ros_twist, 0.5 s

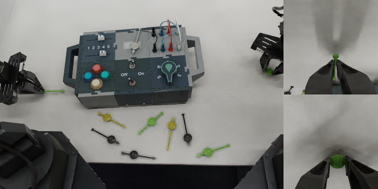R 302 -300 21, -2 0 -100, -56 -83 1, 20. L 241 384 26, 1 -42 -91, 100 4 0, 2. Camera -105 6 706, 44 9 -90, 3 -100 -8

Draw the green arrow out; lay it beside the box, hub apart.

right_twist: {linear: {x: 0.000, y: 0.000, z: -0.013}, angular: {x: 0.00, y: 0.00, z: 0.00}}
right_gripper: {position: 0.016}
left_twist: {linear: {x: 0.000, y: -0.001, z: -0.014}, angular: {x: 0.00, y: 0.00, z: 0.00}}
left_gripper: {position: 0.000}
